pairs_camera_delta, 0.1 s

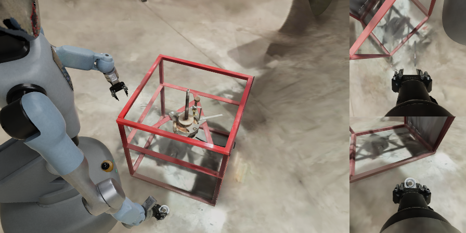R -59 504 1480, 41 25 88, 68 56 -48, 50. L -322 -115 1711, 17 58 80, -87 46 -15, 57. Camera 1469, 0 -65 -76

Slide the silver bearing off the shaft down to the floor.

R: position x=+0 y=+0 z=+0 grip=-31 | L: position x=+0 y=+0 z=+0 grip=+1
